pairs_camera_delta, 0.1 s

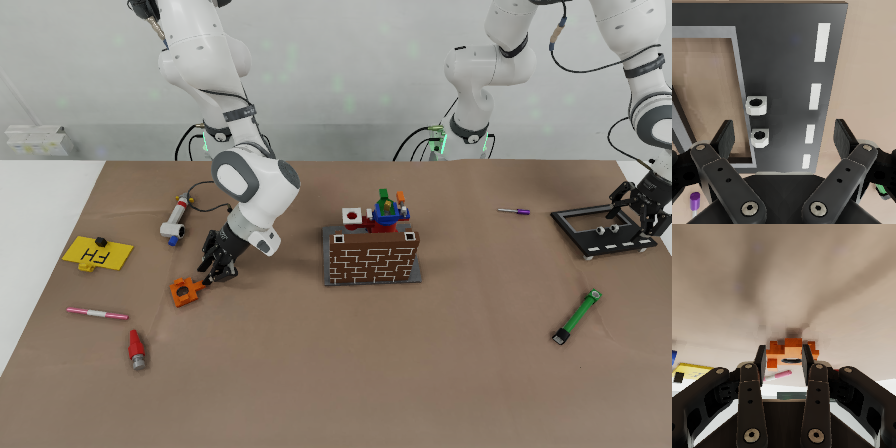R -316 122 962, -63 67 38, 45 72 -52, 38. L 728 16 1022, -22 75 63, 17 66 -73, 87. Camera 876, 1 -60 -80

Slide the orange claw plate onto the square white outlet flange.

R: position x=-9 y=+13 z=+3 rotation rx=-0.5 ry=+0.1 rz=-1.1 grip=-1 | L: position x=+0 y=+0 z=+0 rotation rx=+0.1 ry=+0.0 rz=+0.0 grip=+1
